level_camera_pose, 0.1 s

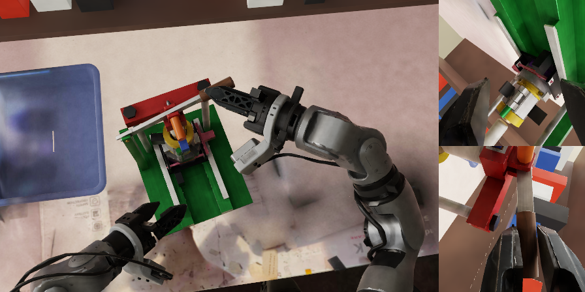R -6 649 261, -87 24 43, -32 -94 -13, 16. L -85 810 125, 59 52 62, -75 64 17, 59. Camera 899, 0 96 27, 100 0 0
R498662315413524543468406487016 L479703281559552562425564517059

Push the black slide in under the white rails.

R498662315413524543468406487000 L477700281561551560440580493060
